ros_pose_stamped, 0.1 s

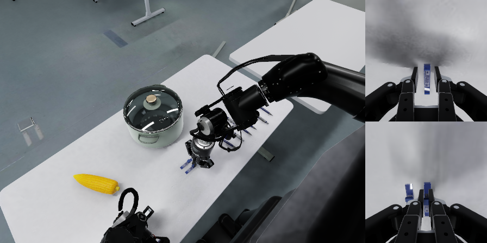R 349 -1 21, 1 14 -99, -100 0 -1, 10. L 311 296 16, 21 4 -98, -19 98 0, 29. Camera 166 219 725, 43 -36 -83, -64 -77 0
right_pose: {position: {x: 0.3490, y: -0.0012, z: 0.0208}, orientation: {x: -0.706, y: 0.704, z: 0.049, w: 0.053}}
right_gripper: {position: 0.0097}
left_pose: {position: {x: 0.3112, y: 0.2956, z: 0.0165}, orientation: {x: -0.093, y: 0.990, z: 0.009, w: 0.105}}
left_gripper: {position: 0.0293}

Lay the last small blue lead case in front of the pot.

right_pose: {position: {x: 0.3492, y: -0.0014, z: 0.0208}, orientation: {x: -0.706, y: 0.704, z: 0.049, w: 0.053}}
right_gripper: {position: 0.0000}
left_pose: {position: {x: 0.3113, y: 0.2962, z: 0.0154}, orientation: {x: -0.093, y: 0.991, z: 0.009, w: 0.101}}
left_gripper: {position: 0.0000}
